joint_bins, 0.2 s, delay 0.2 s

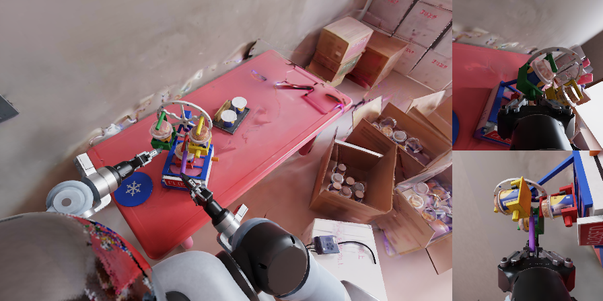R joints -102 69 25 116 110 -4 -45, 353 -202 182, 89 18 41, 36 26 -90, 15. L joints -6 -55 45 -109 -124 18 -25, 466 -182 216, 31 -86 -41, -49 -51 71, 16. Camera -22 -100 883, 44 -33 -83, -59 -81 0

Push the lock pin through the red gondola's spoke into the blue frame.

129 127 128 127 128 128 126 0 128 128 128 128 128 128 128 0
